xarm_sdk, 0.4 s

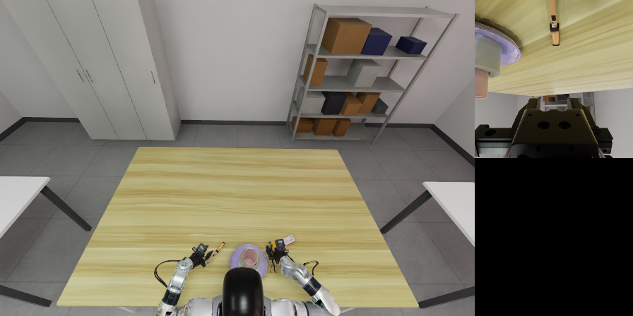R 285 -166 144, 75 18 -64, -14 98 12, 61. L 270 150 133, 66 -55 -51, 64 77 0, 31. Camera -99 28 1144, 71 -1 -71, 1 -100 2
right.set_servo_cartesian([285.3, -165.6, 143.6, 169.5, 49.4, -180.0])
right.set_gripper_position(613)
left.set_servo_cartesian([270.0, 149.7, 132.9, 179.9, 59.4, 140.4])
left.set_gripper_position(311)

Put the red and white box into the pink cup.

right.set_servo_cartesian([311.7, -202.9, 111.7, 171.1, 41.6, -197.9])
right.set_gripper_position(599)
left.set_servo_cartesian([270.1, 149.8, 132.8, 179.9, 59.3, 140.5])
left.set_gripper_position(321)
